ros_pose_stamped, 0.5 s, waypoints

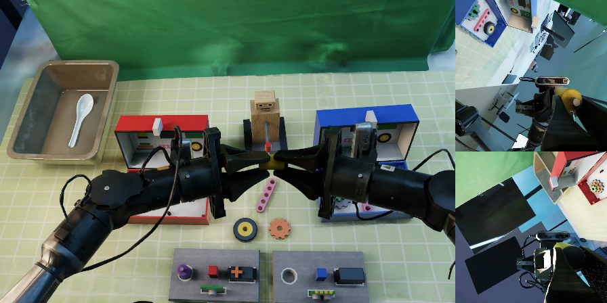R 273 -23 324, 35 91 -22, -53 0 -85, 24. L 269 16 327, 36 -90 -22, 52 0 85, 23. Camera -2 5 851, 49 10 -87, 5 -100 -8
right_pose: {position: {x: 0.2725, y: -0.0230, z: 0.3242}, orientation: {x: -0.706, y: 0.336, z: 0.046, w: 0.621}}
right_gripper: {position: 0.0235}
left_pose: {position: {x: 0.2686, y: 0.0160, z: 0.3266}, orientation: {x: 0.706, y: 0.336, z: -0.039, w: 0.622}}
left_gripper: {position: 0.0232}

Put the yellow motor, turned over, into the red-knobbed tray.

right_pose: {position: {x: 0.2592, y: -0.0412, z: 0.3253}, orientation: {x: -0.721, y: 0.306, z: 0.044, w: 0.620}}
right_gripper: {position: 0.0384}
left_pose: {position: {x: 0.2671, y: 0.0299, z: 0.3223}, orientation: {x: 0.715, y: 0.330, z: -0.028, w: 0.616}}
left_gripper: {position: 0.0000}
